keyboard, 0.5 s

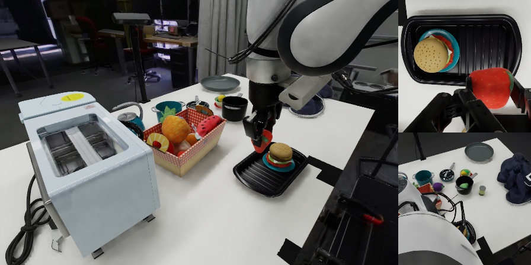R 166 294 440, 13 99 8, -71 15 -68, 49. Camera 444, 0 53 85, 100 0 0

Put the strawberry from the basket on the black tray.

> d18 f61 s17 q1 x40
